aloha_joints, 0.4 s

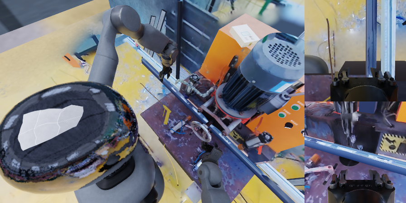R joints -35 32 -37 118 73 -25 33, 481 -117 97, 68 34 -65, 44 -90 -1, 57. L joints 123 53 -36 -81 122 -6 -45, 499 407 121, 0 1 -100, 100 9 0, 57. Camera 52 -110 1016, 26 40 -88, 84 -54 0
[2.154, 0.918, -0.632, -1.416, 2.134, -0.099, -0.785, 0.56, -0.602, 0.564, -0.649, 2.063, 1.268, -0.442, 0.580, 0.56]

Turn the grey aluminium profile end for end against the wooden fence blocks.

done
